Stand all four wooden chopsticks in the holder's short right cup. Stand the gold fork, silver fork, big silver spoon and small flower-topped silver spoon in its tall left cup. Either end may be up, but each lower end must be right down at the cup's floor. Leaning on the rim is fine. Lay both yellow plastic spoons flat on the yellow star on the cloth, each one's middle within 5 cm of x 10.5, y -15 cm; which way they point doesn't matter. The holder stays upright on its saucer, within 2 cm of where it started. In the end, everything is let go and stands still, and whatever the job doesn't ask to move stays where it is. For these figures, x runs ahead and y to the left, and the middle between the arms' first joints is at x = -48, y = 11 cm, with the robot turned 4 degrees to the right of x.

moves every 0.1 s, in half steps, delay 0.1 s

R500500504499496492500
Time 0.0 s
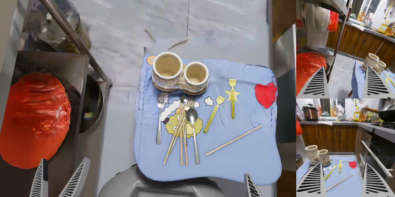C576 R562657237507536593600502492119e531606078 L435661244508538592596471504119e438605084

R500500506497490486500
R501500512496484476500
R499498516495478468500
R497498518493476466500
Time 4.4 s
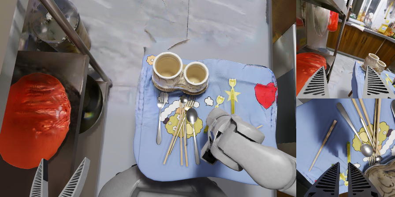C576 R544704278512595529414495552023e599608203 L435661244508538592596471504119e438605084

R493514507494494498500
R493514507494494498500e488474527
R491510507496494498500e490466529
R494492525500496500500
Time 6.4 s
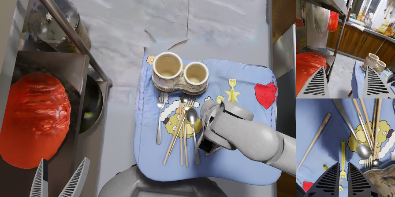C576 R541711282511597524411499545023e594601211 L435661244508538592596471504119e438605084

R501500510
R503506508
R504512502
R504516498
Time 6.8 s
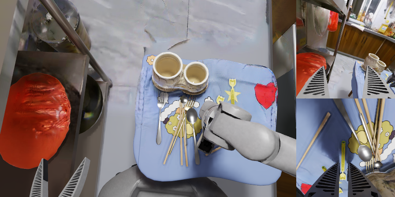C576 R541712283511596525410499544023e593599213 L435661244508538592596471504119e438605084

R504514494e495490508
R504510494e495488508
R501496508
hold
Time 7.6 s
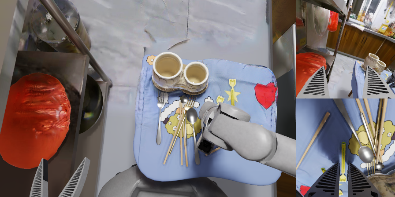C576 R541714282511596524411499545023e592598214 L435661244508538592596471504119e438605084

hold
hold
hold
hold
hold
R500502500
hold
hold
hold
hold
hold
R500502500
hold
hold
hold
hold
hold
R500502500
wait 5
R500500500
R500500500500498500477
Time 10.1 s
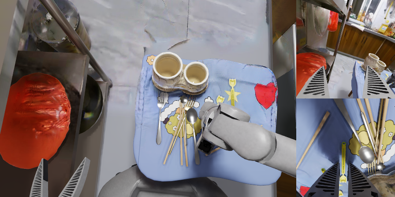C576 R541715282511596524411499545024e592598214 L435661244508538592596471504119e438605084

R500500500500498500477
R500500500500500498493
R500500500500500498493
R500500500500500500493
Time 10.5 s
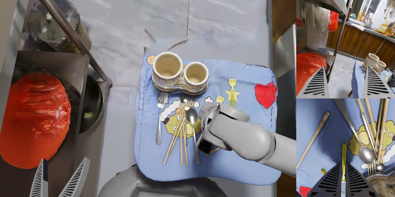C576 R541715282511596524410499545008e592598214 L435661244508538592596471504119e438605084

R502488502500496500493
R504478504498490500493
R516466527500478500493
R528458550502468500493e511454507
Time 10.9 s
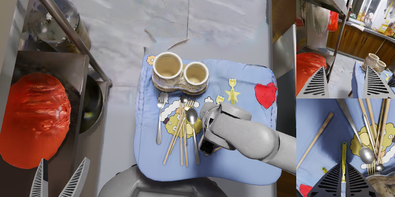C576 R542713283510597524408500539008e593597214 L435661244508538592596471504119e438605084

R539470563502470498493e501464510
R538480567502476498493
R528494554500482500493
R521496538500486500493
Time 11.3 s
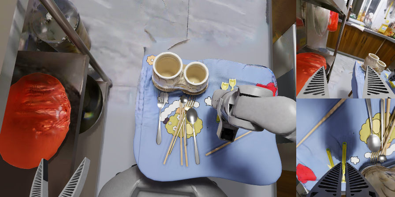C576 R549710293505597525402500521008e593592215 L435661244508538592596471504119e438605084

R516502529500486500493
R510508523502484500493
R510510519502486498493
R507510511500488498493
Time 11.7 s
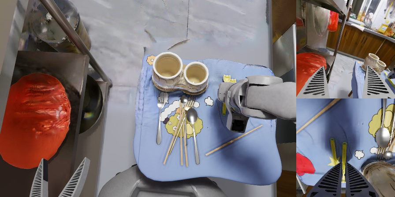C576 R552711299503596527401499512008e592591216 L435661244508538592596471504119e438605084

R503510508498490500493
R502508506498492500493
R502506504
R500508500500492500493
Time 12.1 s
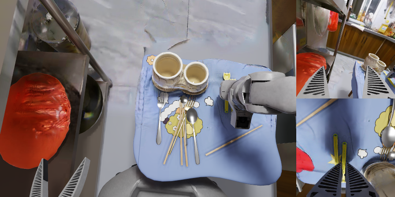C576 R553713302501596526400500505008e590592218 L435661244508538592596471504119e438605084

R498510498500488500493
R500512498498488500493
R498510500498490500493
R498504498
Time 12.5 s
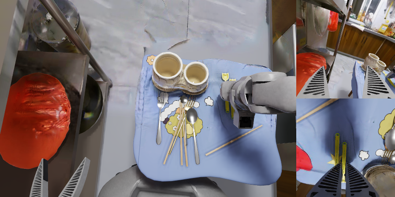C576 R553714302499596526400499498008e589592218 L435661244508538592596471504119e438605084

hold
hold
hold
R500500498500500498514
R498500498500500500512
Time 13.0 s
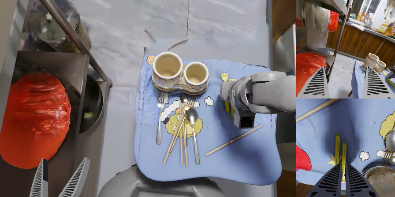C576 R553715302498597526400499497008e589592218 L435661244508538592596471504119e438605084

R496500500500500500509
hold
hold
hold
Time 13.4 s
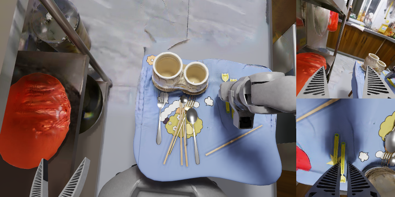C576 R553715302499597526400500496019e589592218 L435661244508538592596471504119e438605084

R502494500498504502500
R502488500498510502500
R502478496492520505500
R500466494489530509500
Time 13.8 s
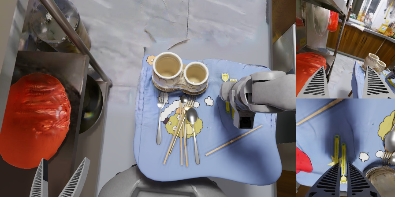C576 R553714300499597524400499502019e589592218 L435661244508538592596471504119e438605084

R505462484487532507500
R508462471487532507500
R511466465487532509500
R511470465489534509500
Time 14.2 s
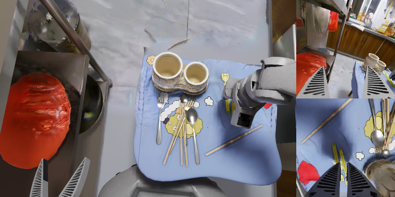C576 R554708294498599513403494525019e590591218 L435661244508538592596471504119e438605084

R513474465489534507500
R513476463489534509500
R511482461489534509500
R513486459489534507500
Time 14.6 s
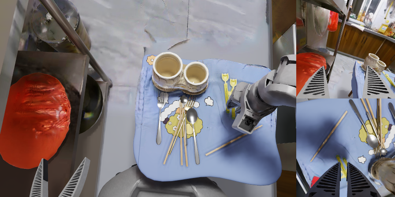C576 R556705284494600504413492548019e596590213 L435661244508538592596471504119e438605084

R513494459487534509500e528508472
R513500459487536509500e528510470
R514516449485536507500
R510518451487534507500
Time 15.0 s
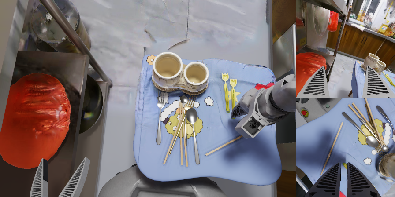C576 R558704275487599497428493569019e602590208 L435661244508538592596471504119e438605084

R508514471492520505500
R508514475492516505500
R506516471490520505500
R510518473490522505500
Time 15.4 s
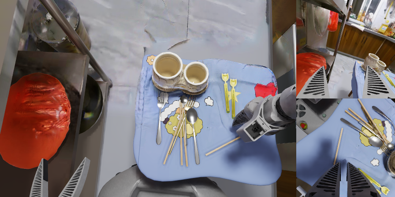C576 R559707269482598492440495580019e605592204 L435661244508538592596471504119e438605084

R506512479494514502500
R505510484496510502500
R501510486496508502500
R503510488496506502500e504492498
